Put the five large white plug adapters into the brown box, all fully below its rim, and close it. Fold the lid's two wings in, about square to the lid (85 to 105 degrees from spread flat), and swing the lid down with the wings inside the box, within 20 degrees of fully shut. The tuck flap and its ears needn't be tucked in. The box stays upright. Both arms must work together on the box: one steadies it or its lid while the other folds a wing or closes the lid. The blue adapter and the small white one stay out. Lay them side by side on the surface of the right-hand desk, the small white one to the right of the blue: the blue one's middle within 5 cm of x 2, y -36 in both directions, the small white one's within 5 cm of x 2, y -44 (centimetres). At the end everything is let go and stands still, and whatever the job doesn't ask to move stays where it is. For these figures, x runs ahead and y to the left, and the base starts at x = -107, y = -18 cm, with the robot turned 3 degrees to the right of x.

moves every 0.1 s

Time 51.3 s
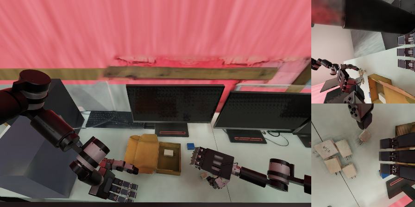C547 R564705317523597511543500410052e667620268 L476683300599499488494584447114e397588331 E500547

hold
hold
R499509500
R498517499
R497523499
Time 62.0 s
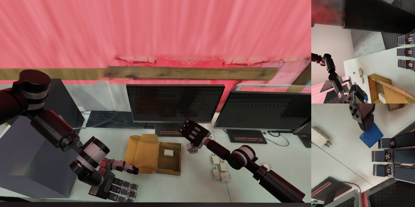C547 R558705360551586506503505400026e632642263 L476683300599499488494584447114e397588331 E500547

R544504483500501500500
R553505480
R555506479
R557505479500501499500
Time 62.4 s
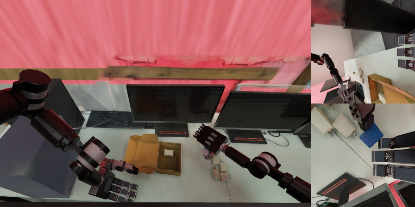C547 R580707351551586505502505400026e650634257 L476683300599499488494584447114e397588331 E500547

R557505478500502499500
R556505478
R556505479
R556505479500501500500
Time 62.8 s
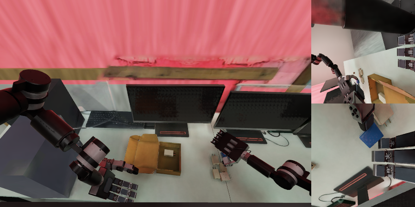C547 R603709343551586504500505400026e666621253 L476683300599499488494584447114e397588331 E500547

R557504479
R556504478500501499500
R556504479
R549509481
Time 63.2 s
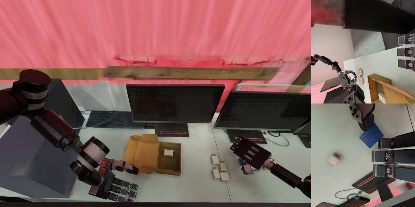C547 R626711334551586503498505400026e676610250 L476683300599499488494584447114e397588331 E500547

R542513484500501500500
R523514491
R506514497
R499508500500500500516
